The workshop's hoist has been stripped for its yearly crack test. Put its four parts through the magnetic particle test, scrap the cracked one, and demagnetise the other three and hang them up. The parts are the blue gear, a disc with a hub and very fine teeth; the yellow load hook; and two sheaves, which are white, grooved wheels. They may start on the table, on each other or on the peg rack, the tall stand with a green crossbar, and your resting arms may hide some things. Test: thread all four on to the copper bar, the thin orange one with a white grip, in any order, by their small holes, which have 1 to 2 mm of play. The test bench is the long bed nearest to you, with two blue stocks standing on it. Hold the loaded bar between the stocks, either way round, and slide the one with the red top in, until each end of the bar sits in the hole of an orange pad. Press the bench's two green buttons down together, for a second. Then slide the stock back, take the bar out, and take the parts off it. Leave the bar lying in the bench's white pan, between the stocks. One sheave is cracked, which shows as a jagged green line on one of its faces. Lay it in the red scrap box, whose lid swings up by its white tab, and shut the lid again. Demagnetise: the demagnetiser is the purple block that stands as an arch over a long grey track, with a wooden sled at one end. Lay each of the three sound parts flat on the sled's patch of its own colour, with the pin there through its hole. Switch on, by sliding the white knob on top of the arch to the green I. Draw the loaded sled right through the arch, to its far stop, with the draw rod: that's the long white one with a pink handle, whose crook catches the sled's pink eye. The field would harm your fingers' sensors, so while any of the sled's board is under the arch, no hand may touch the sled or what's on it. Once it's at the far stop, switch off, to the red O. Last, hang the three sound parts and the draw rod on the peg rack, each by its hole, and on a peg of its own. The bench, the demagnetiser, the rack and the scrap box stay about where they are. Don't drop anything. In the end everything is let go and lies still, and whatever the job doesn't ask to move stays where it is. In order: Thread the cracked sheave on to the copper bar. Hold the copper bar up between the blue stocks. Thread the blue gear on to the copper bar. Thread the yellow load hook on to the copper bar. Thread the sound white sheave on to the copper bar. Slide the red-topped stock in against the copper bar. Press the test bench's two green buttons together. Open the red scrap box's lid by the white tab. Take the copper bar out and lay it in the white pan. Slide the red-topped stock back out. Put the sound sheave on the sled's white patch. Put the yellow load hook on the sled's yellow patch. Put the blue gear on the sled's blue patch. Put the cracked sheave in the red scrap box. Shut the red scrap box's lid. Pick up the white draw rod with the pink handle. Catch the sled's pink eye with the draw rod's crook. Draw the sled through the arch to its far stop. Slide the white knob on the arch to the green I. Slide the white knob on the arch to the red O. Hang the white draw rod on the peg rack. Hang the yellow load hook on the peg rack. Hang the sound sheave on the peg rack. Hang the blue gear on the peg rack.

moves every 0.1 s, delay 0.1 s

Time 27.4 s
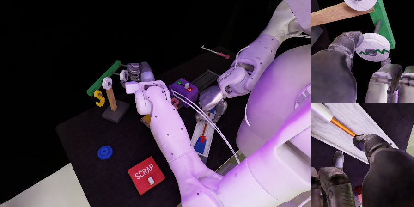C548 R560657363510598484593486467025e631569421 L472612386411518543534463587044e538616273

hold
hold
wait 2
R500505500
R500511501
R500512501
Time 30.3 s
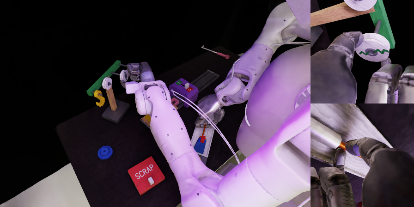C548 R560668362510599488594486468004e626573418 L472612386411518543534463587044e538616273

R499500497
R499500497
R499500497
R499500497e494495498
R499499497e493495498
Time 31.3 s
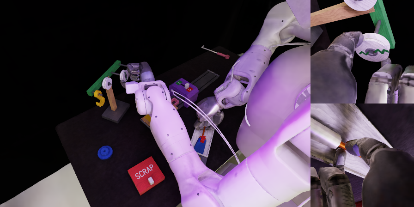C548 R558668359510599488594486468004e623573417 L472612386411518543534463587044e538616273

hold
hold
R500500500500500500525
R500500500500500500525
R500500500500500500514
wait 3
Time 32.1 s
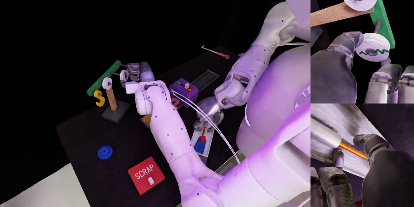C548 R558668359511599488594486468024e623573417 L472612386411518543534463587044e538616273

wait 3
R502500504
R503500509
R504499511
R504499512
R503500511
R503500510
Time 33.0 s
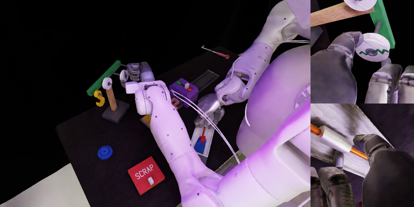C548 R560667364511599488594486468024e626571419 L472612386411518543534463587044e538616273

R502500506500500501494
R501501502500500501494
R501502500500500500477
R501501500500500499480e497497499
R501501501500500499488e497496499
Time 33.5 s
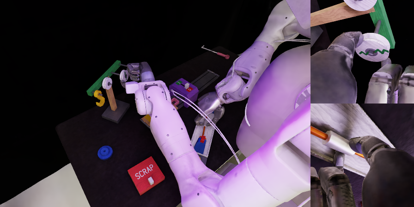C548 R561667366510599487594487468014e627570419 L472612386411518543534463587044e538616273

R501501501500500500488
R501501500500500500488
R501495500500496500490
R501489500500492500490
R500486500500487500490
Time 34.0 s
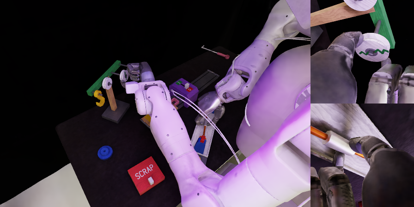C548 R561665366510599488596487474014e627567419 L472612386411518543534463587044e538616273

R500485499500483500490
R499482499500486500490
R499479499501490500490
R499473499501494500490
R499470498
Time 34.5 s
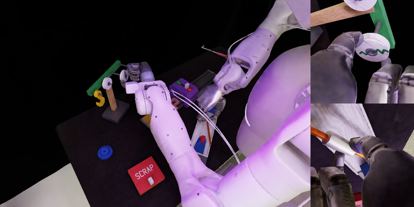C548 R560654365513599491599486495014e627558420 L472612386411518543534463587044e538616273

R499469498
R499469499
R500483500
R501496500
hold
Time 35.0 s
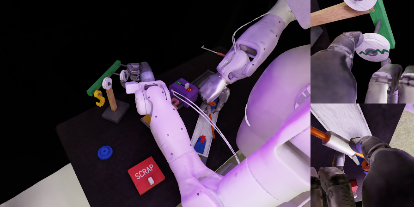C548 R560643365513599491599487496014e631551421 L472612386411518543534463587044e538616273

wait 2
R499498500498502500490e504503502
R495493504492505502490e515510506
R490486511486509504490e528518511
R488480521482514506490e541524512
R491477534481517508490e551527510
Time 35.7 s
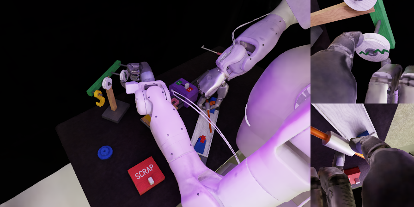C548 R556637369505596471598490484014e643558424 L472612386411518543534463587044e538616273

R497477548481519509490e558527505
R505479560482520510490e562525499
R515483568485521510490e562520493
R524487568489520508490e557515488
R527490560492517506490e548509486
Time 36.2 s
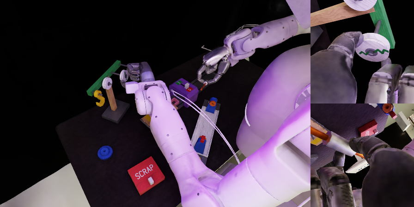C548 R561626401474581448587497452014e671569424 L472612386411518543534463587044e538616273

R525493546495513505490e535504487
R517496527498507503490e521502492
R507499510e508501497
hold
hold
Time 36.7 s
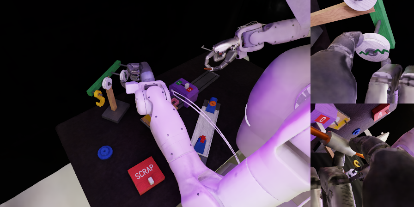C548 R568624414464577448581498441014e684571420 L472612386411518543534463587044e537616273

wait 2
L500485500
L500470500
L499465501
L499466500
L500480500
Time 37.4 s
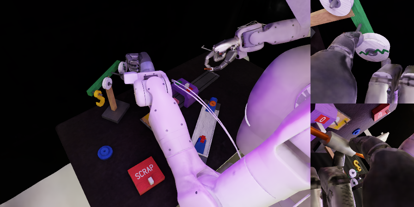C548 R568624414464577448581498441014e684571420 L472598386412519543534463587044e535614274

L500495500
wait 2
Le500500501
L500499501499500502490e499500501
L501497502498500504490e498499501
L501496503498500506490e497498500
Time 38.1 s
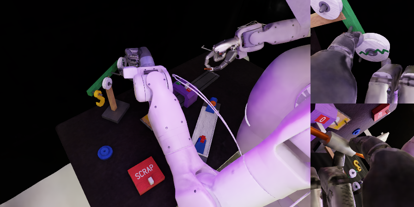C548 R568624414464577448581498441014e684571420 L472597387411517542535465587044e533614275

L501494504497501508490e496498500
L502493504497501510490e496497501
L503492505496501512490e496497500
L504490506495501513490e494496501
L504489506495501515490e494495501
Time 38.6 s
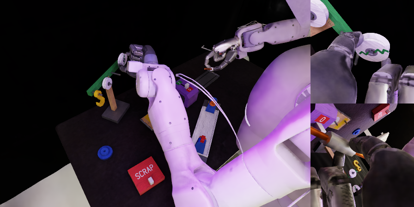C548 R568624414464577448581498441014e684571420 L473593389410502543542479589044e531612276

L505488507495501517490e494495501
L507487508494501518490e493495501
L508486508493502519490e492494501
L509485508493502521490e492493500
L511484508494502522490e492493500
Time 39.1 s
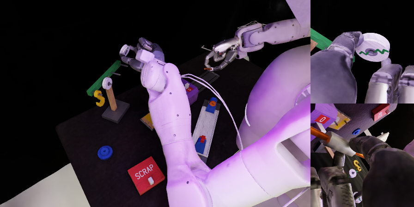C548 R568624414464577448581498441014e684571420 L477586393415476546546506588044e527609276

L513484508493502523490e492493500
L515485509493502524490e491492501
L516485509493502525490e491491501
L518485509493502526490e491491500
L520486509493502527490e491491500
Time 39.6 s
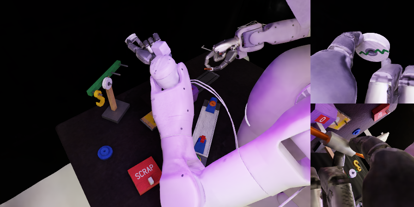C548 R568624414464577448581498441014e684571420 L484578397432450553540535584044e523605276

L522487508492503527490e491490500
L523489507492503528490e491490499
L524491507493502529490e491490500
L525492507493502529490e491489500
L526494506493502529490e491489499
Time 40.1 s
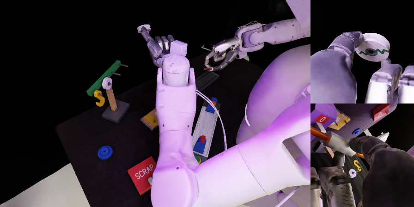C548 R568624414464577448581498441014e684571420 L497572402467431565517563576044e518599276

L526497504493502530490e492489499
L526499503493502530490e492489498
L526501503494501529490e492488499
L526503502495501530490e493488498
L526505500495501530490e493488497
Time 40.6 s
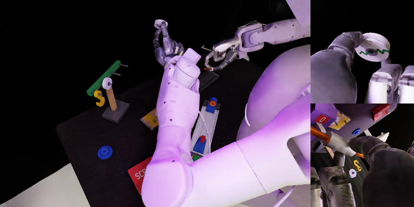C548 R568624414464577448581498441014e684571420 L511571404509433574479571567044e514593275

L525508499495502529490e494488496
L523509498495502529490e494488496
L522511496496501529490e494488496
L521512495497501528490e495489496
L519513495497501527490e495489496
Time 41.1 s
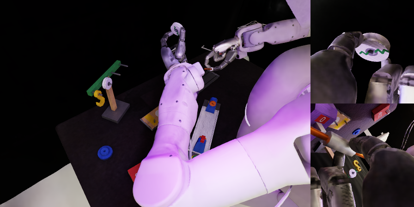C548 R568624414464577448581498441014e684571420 L526577403546458579441552562044e510586273

L518514494498501527490e496489496
L517514492498502527490e496489495
L516515492498502526490e496489495
L514515491499502524490e497490496
L513515490500502523490e497490495
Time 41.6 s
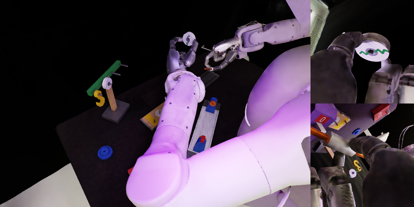C548 R568624414464577448581498441014e684571420 L535585398562489578425521563044e508581270

L511515490500502523490e498491496
L510515490500502522490e498491495
L510515490501502520490e498491496
L509514490501503519490e498492496
L508513489501503518490e499493495
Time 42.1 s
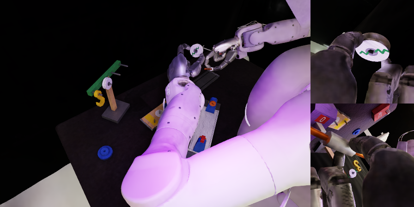C548 R568624414464577448581498441014e684571420 L541592393565512575425493566044e507576268

L507512489501502516490e499493495
L506512490501502515490e499493496
L505511491501503514490e499494496
L505510491501503513490e500495496
L505509491501502512490e500495496
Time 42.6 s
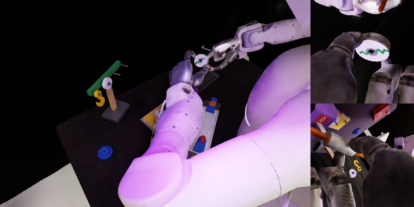C548 R568624414464577448581498441014e684571420 L544599388563530572434471570043e507573266

L503507493501502510490e500496497
L503506494501502508490e500497498
L503506494501502507490e500497498
L502504496501501506490e500498499
L501503497501501504490e500498499
